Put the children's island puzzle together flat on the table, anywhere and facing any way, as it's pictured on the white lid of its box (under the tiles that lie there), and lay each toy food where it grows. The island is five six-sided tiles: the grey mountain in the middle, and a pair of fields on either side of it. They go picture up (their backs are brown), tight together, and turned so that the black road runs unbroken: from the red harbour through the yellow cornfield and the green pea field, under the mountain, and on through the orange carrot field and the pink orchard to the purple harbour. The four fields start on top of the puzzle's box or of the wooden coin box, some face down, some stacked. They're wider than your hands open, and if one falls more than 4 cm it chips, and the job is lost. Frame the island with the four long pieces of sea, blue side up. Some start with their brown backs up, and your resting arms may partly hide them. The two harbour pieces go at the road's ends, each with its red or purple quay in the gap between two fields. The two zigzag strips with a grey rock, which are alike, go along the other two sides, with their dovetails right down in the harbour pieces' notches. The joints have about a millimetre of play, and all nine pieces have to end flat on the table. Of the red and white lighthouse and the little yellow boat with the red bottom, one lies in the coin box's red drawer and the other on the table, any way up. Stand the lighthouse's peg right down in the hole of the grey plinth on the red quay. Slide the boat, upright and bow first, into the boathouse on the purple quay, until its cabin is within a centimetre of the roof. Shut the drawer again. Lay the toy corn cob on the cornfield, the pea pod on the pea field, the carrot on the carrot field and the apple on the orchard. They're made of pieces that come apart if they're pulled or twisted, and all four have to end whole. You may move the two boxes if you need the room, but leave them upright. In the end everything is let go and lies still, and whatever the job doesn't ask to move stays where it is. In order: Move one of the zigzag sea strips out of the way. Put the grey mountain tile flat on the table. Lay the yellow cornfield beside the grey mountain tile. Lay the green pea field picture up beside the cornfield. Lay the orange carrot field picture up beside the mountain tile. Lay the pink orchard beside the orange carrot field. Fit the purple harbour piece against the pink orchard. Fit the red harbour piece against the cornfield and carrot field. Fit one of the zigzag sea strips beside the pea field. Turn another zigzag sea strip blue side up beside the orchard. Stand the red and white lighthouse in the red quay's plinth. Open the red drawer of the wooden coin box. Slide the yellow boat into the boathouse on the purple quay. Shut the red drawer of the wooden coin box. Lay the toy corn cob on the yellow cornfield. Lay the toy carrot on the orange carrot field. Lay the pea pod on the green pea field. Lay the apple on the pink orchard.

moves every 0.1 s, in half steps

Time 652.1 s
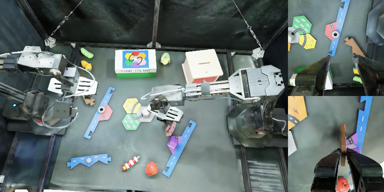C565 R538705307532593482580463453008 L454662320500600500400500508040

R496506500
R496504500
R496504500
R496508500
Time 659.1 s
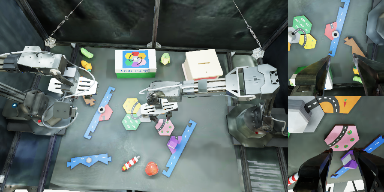C565 R530708312520596482598483513037 L454662320500600500400500508040

R509488481495478512500
R509488480495478510500
R509488481494480508500
R509490481494480508500
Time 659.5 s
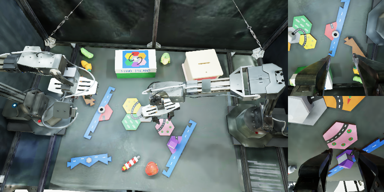C565 R532707311517597481596488525037 L454662320500600500400500508040

R509490481495480510500
R509490481495480510500
R509490481495480510500
R507490482496484508500
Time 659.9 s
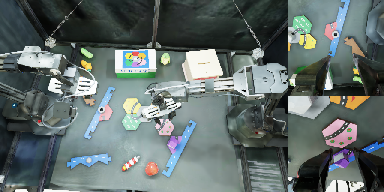C565 R533707310514597480593493536037 L454662320500600500400500508040

R507492482496484508500
R509492481494482508500
R509492481494480508500
R509490483494482508500
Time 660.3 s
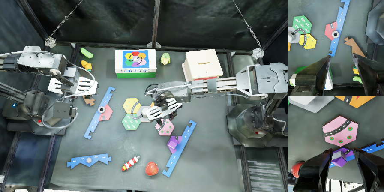C565 R534706309513597479589498545037 L454662320500600500400500508040

R507492484496486506500
R505492486496492504500
R503494486498496504500
R503494488
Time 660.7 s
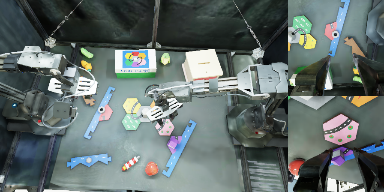C565 R534706309512597478587500548037 L454662320500600500400500508040

R501494488
R503494488
R503496490
R500498494
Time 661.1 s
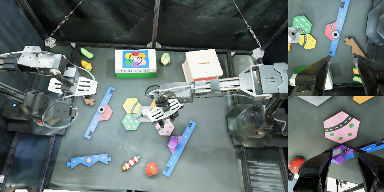C565 R534706308511597478587501549037 L454662320500600500400500508040

hold
hold
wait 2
R504508494
R509518485
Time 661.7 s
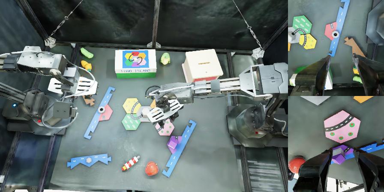C565 R535706307511597478587501549037 L454662320500600500400500508040

R511524479
R511524477
R511522481
R511522483
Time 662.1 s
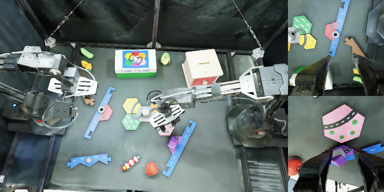C565 R537710303511597478586502550037 L454662320500600500400500508040

R509520483500504500500
R509520483
R507518484
R507518488
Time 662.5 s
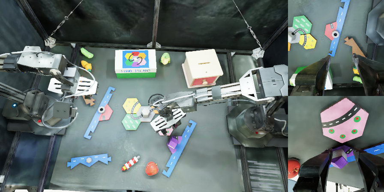C565 R538713300510597478587502550037 L454662320500600500400500508040

R507518488
R506514492500504498500
R506516494
R506518496
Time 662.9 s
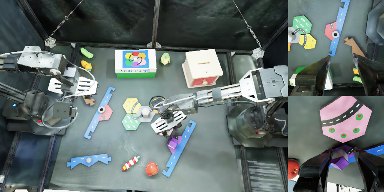C565 R538715299510597478587503549037 L454662320500600500400500508040

R504520498
R504522498
R506524498
R506524498
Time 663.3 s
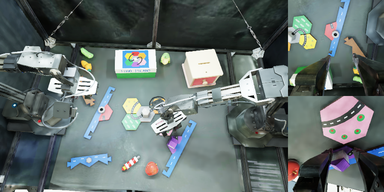C565 R538716299509597478587503549037 L454662320500600500400500508040

R508524498
R508524500
R506524500
R508524498
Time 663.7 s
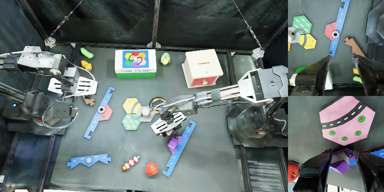C565 R538717298509597478587503549037 L454662320500600500400500508040

R508522498
R508524500
R506524500
R506524500
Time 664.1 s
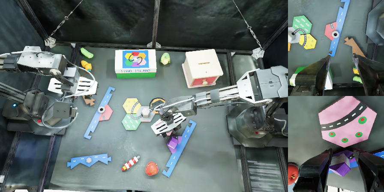C565 R538719298509597478587503548037 L454662320500600500400500508040

R506522500
R508524500
R508522500
R508520500
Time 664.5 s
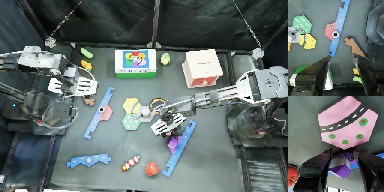C565 R538720298509597478588503548037 L454662320500600500400500508040

R508516500
R508516500
R506512500
R502506500
